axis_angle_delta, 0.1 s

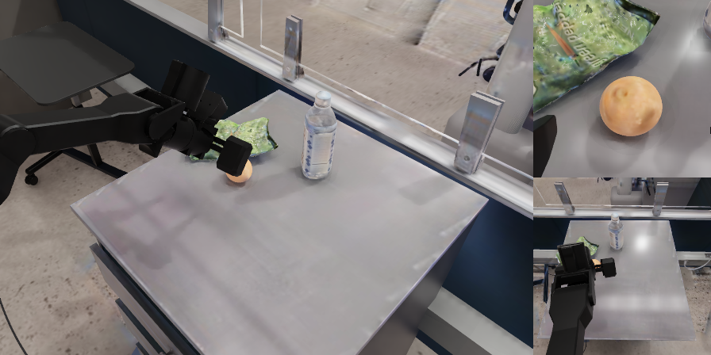R 578 107 119, 69 13 -71, 18 -98 -1, 80. Camera 182 -400 649, 52 50 -69, 70 -72 0

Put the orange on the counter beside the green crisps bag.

done
